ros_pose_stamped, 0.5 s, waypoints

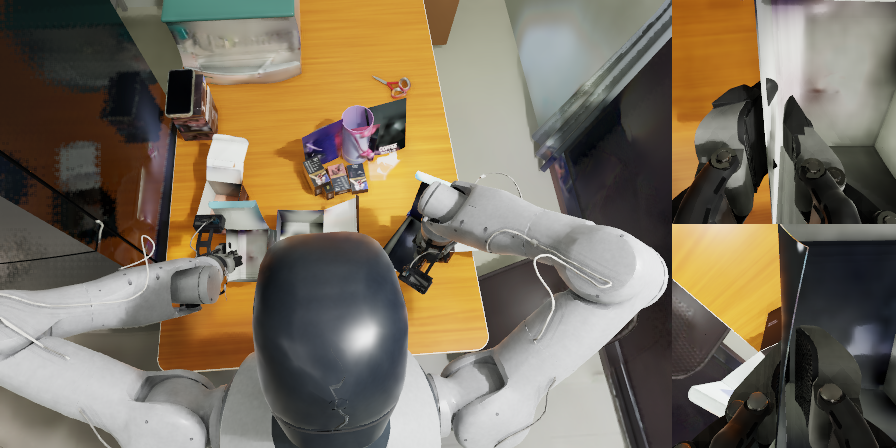R 326 -245 222, -11 0 -99, 63 78 -7, 2. L 378 240 180, 54 -12 -83, -6 -99 10, 3. Camera 11 -15 1242, 38 -1 -93, -5 -100 -1
right_pose: {position: {x: 0.3259, y: -0.2450, z: 0.2216}, orientation: {x: -0.334, y: -0.941, z: 0.017, w: 0.054}}
right_gripper: {position: 0.0024}
left_pose: {position: {x: 0.3782, y: 0.2398, z: 0.1797}, orientation: {x: 0.957, y: -0.016, z: 0.282, w: 0.059}}
left_gripper: {position: 0.0025}

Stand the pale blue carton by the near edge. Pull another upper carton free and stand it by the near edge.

right_pose: {position: {x: 0.2653, y: -0.2240, z: 0.1445}, orientation: {x: -0.098, y: -0.988, z: -0.009, w: 0.116}}
right_gripper: {position: 0.0000}
left_pose: {position: {x: 0.2818, y: 0.1787, z: 0.1161}, orientation: {x: 0.987, y: 0.016, z: 0.160, w: 0.027}}
left_gripper: {position: 0.0000}
